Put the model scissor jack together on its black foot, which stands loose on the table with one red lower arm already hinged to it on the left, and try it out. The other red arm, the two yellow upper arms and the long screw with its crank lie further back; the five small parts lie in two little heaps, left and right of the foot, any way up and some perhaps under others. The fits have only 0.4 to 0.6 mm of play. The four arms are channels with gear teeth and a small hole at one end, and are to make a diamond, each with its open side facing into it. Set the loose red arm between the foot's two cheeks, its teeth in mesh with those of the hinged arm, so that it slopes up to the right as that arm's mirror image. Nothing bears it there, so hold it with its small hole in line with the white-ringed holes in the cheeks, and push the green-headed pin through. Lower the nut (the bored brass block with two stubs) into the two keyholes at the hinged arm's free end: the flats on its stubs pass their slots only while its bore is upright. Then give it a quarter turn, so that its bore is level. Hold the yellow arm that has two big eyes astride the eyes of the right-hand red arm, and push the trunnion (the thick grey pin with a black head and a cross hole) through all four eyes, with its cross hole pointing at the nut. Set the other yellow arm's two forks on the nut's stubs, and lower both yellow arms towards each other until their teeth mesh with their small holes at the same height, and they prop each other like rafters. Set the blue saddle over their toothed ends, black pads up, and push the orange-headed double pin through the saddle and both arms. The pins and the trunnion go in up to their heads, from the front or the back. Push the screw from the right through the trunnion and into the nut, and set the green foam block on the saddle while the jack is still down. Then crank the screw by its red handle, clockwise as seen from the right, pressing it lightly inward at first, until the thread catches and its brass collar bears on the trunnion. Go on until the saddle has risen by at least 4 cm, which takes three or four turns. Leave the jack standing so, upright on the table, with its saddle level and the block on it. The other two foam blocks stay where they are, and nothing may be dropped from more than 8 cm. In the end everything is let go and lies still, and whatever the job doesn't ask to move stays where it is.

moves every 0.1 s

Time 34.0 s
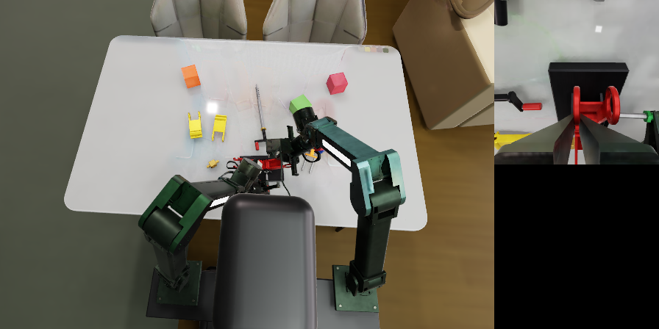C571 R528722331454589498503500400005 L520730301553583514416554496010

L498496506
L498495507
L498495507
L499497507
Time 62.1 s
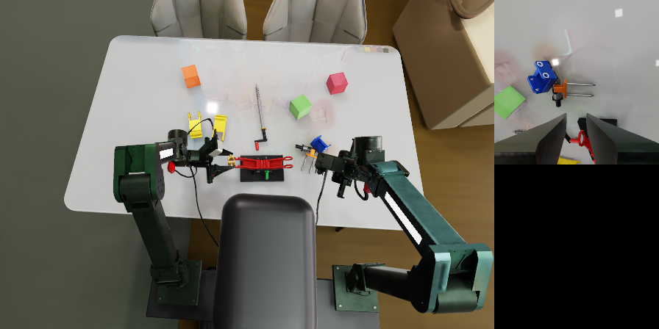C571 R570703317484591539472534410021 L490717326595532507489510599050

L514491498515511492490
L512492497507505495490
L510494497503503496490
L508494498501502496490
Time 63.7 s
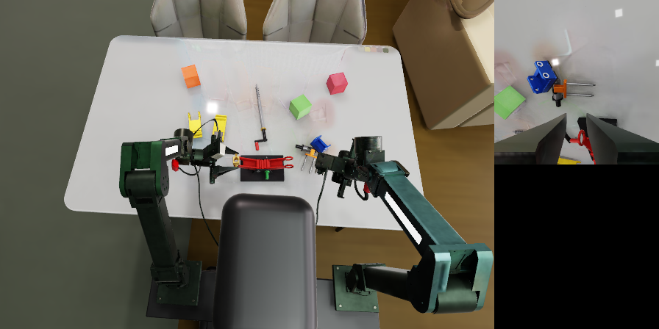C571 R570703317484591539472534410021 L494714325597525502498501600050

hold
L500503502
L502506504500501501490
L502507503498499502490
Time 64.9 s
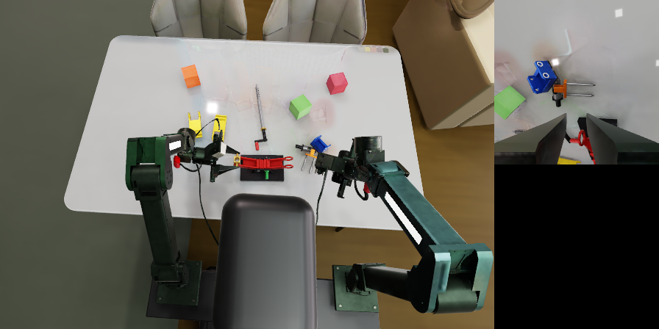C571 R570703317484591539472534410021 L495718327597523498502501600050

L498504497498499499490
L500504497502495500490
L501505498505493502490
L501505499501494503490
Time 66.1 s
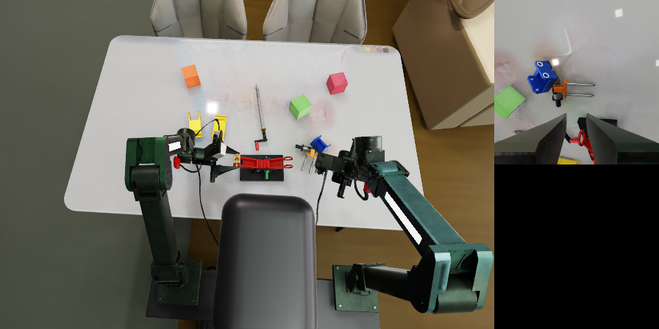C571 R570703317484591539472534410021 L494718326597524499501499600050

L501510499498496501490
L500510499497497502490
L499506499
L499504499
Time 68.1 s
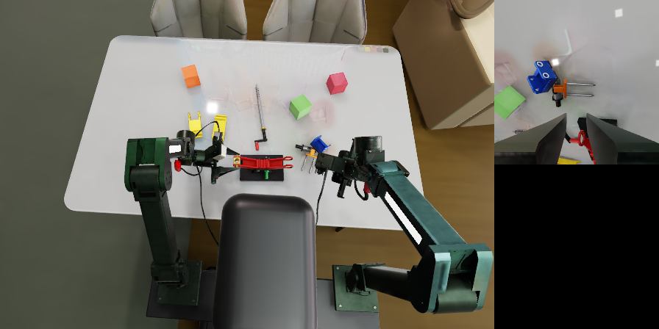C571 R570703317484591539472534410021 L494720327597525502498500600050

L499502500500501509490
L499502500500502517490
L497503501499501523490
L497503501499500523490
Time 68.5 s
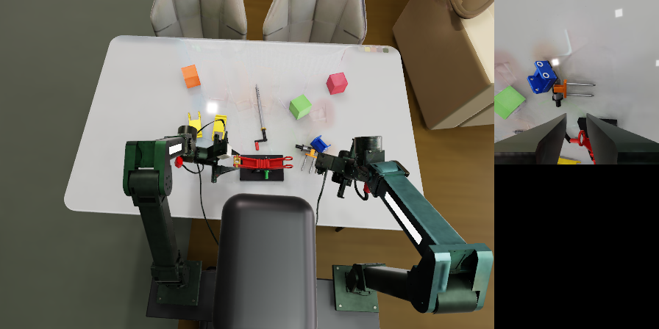C571 R570703317484591539472534410021 L494721326591542500501499600050

L497503501499499522490
L497503501499499522490
L497503501499498522490
L497503501499498523490
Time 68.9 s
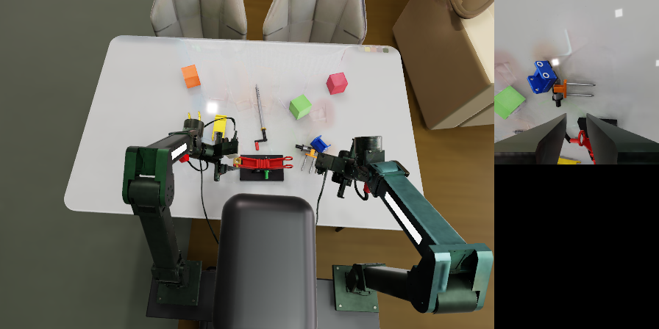C571 R570703317484591539472534410021 L494721326579562500501499600050

L497503501500499523490
L496502501500499523490
L496502501500499522490
L496502501500498522490
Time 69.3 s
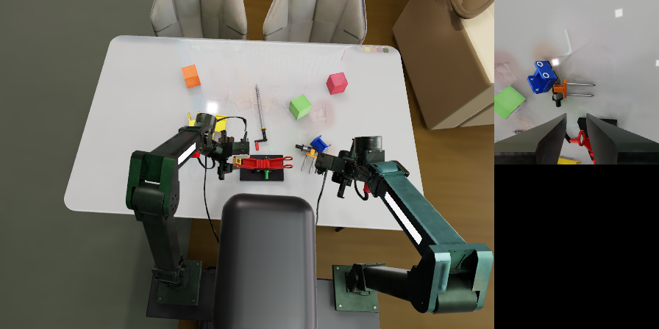C571 R570703317484591539472534410021 L494722326558581500502499600050

L496502501500498522490
L496502501500498522490
L496501501500499521490
L497501500500499521490
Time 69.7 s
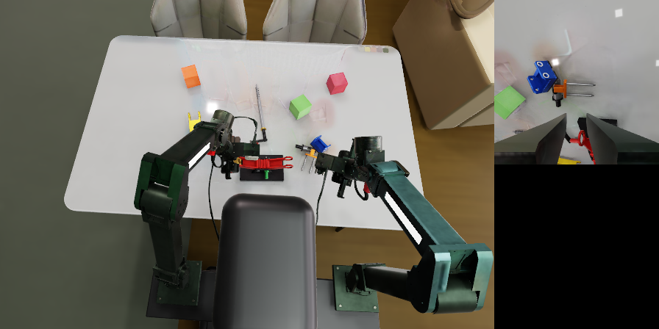C571 R570703317484591539472534410021 L493722327530595500502499600050

L497501500499498520490
L497501500500498520490
L497501500500499520490
L497501500500499520490
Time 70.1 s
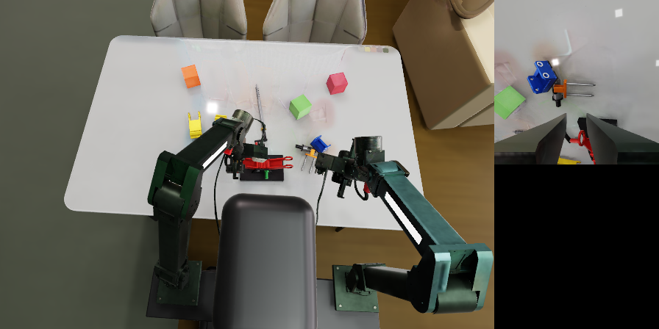C571 R570703317484591539472534410021 L493723327503600501502499600050

L497500500499499520490
L497500500499498520490
L498500500500499512490
L498500500500499504490
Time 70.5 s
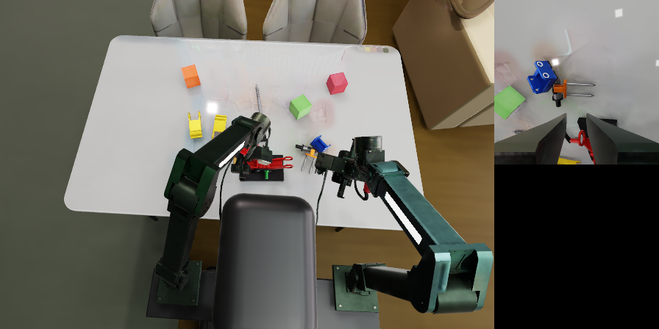C571 R570703317484591539472534410021 L492723327481598502502499600050

hold
hold
hold
L499500500499499499516
L499500500499499499516
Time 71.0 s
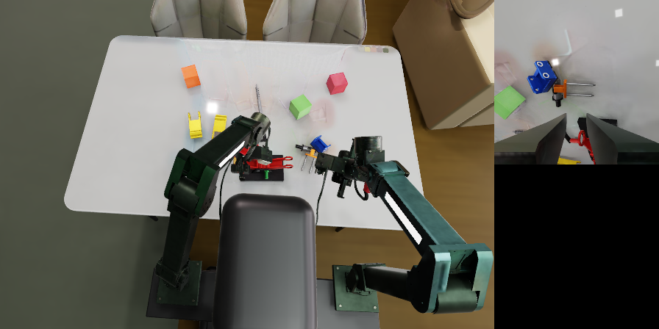C571 R570703317484591539472534410021 L491723326480598500501500600057

L499500500499499499515
L507498502501500497500
L509497502502500496500
L507498502502500497500
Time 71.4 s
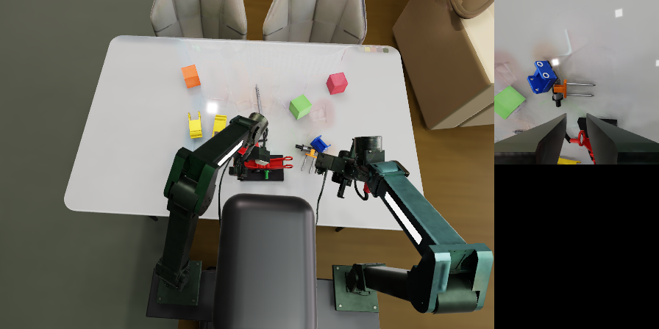C571 R570703317484591539472534410021 L490723326480598500501500600065

L505498502
L502499501
hold
hold
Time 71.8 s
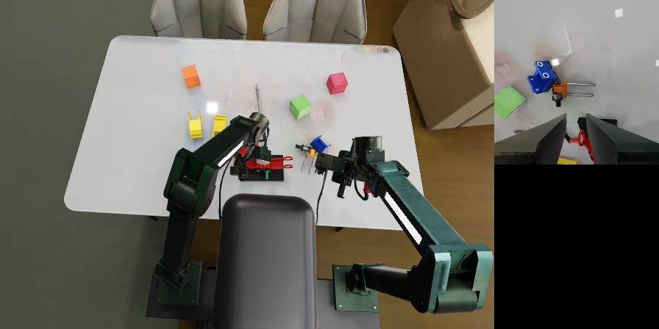C571 R570703317484591539472534410021 L491723327481598501501500600065

hold
hold
hold
R500504507503513503513 L502487500
R499509514507525506513 L504474500
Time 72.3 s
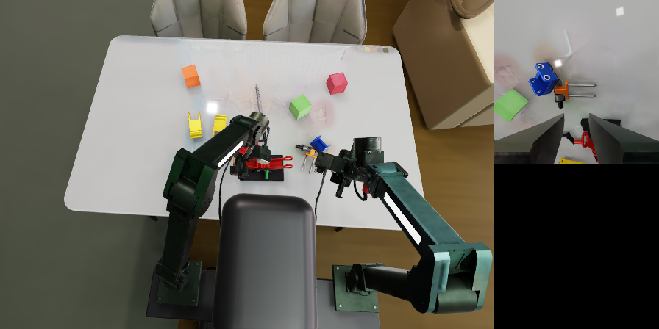C571 R571704317485590540468534411027 L491722327481598501501500600065

R499510520509534509508 L490468498504494494500
R499510523510536510500 L475471494507489489500
R499509524510537510513 L458479496511484485500
R499510523510537510513 L452485499514481482500
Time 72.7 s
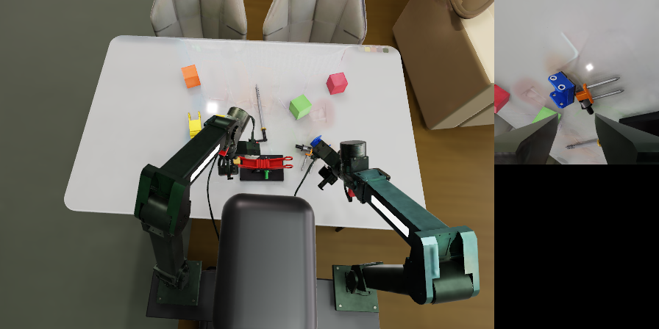C571 R570710325497584554429536440043 L481710324495599509486491599065

R500509523511538510520 L451488499516481481500
R501509522511538510514 L452488500517481480500
R502509522511538510508 L453487502517481480500
R501508522511538510500 L452486502517481480500
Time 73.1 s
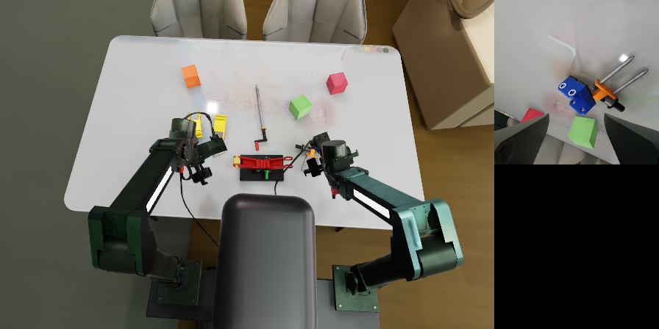C571 R569714330512580559409532475059 L464707322512596526459481589065

R501507523512538510513 L472490503512489487500
R502507522512538509513 L491494504506497495500
R502508520511538509507 L504497504503502498500
R503509519511538509500 L502499503
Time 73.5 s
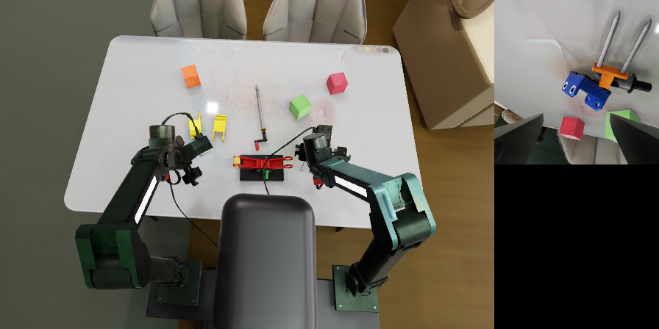C571 R568718338530575560405522521072 L457705322519591536448478583065

R503511517510538508500 L500499503
R503512515510538508500 L500499503
R504512514510538508500 L500499502
R504512513509538508500
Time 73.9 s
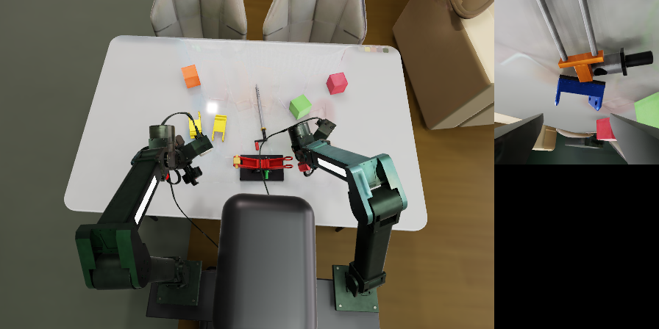C571 R567723346548573549426504567072 L457705322520591537449478583065

R505507506506525504500
R505503499502512499500
R505500497501503497500
R504499499501501497500
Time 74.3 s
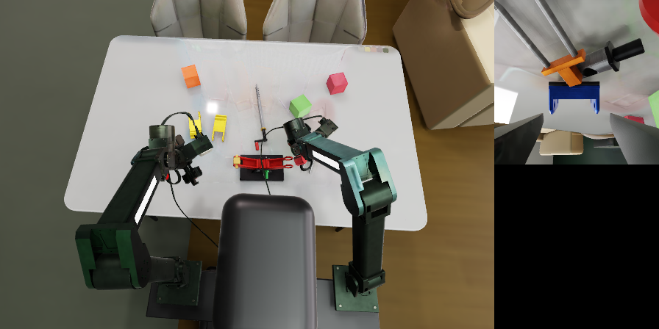C571 R567725347552574543437499578072 L457705323520591537449477583065

R504499499500501497500
R503498500500501497500
R502498500
hold
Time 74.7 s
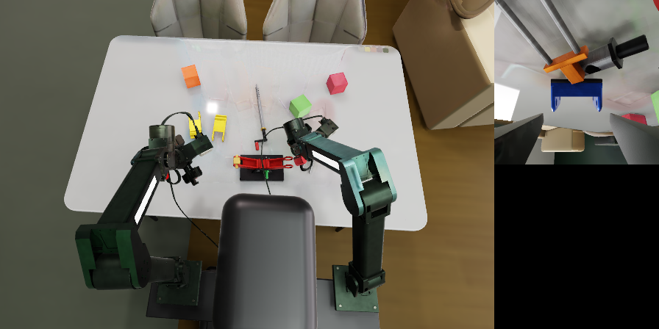C571 R568724347554572543438500578072 L457704323520591537449477583065

hold
hold
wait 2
R502508501
R504515503
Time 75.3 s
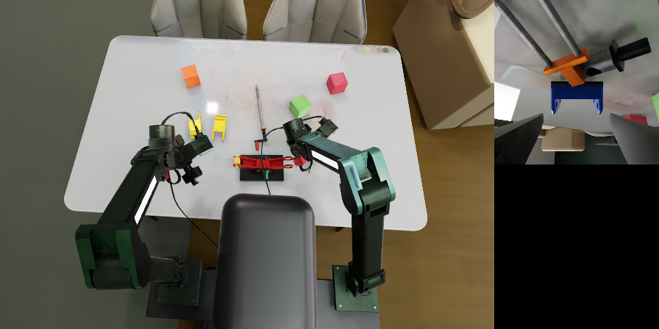C571 R568726347554572543438500578072 L457704323520591537449477583065

R504517503
R504514503
R502510502
R502509501
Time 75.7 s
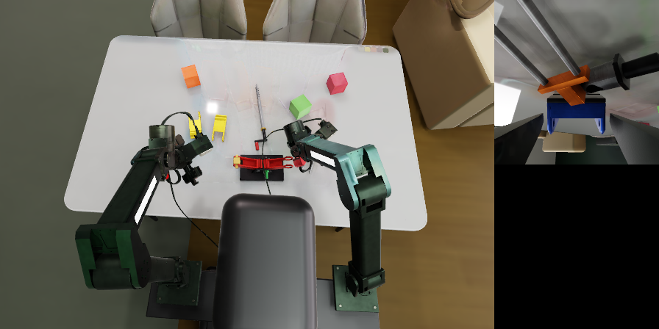C571 R569730348555572543438500579072 L457704323520591537449477583065

R502508502
R502509501
R502509501
R502509502
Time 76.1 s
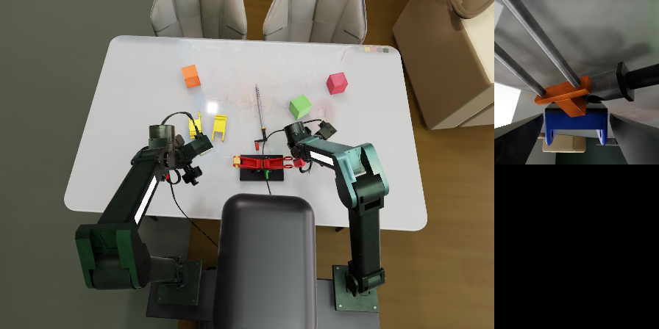C571 R570733349555572543438500579072 L457704323520591537449477583065

R502507501
R501504501
hold
hold
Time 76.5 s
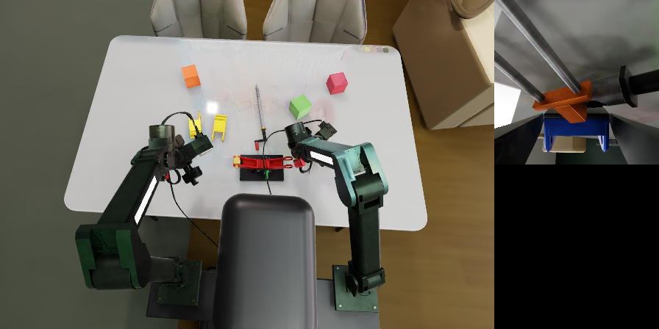C571 R570734349555572543438500579072 L457704323520591537449477583065

hold
hold
R499502499
hold
hold
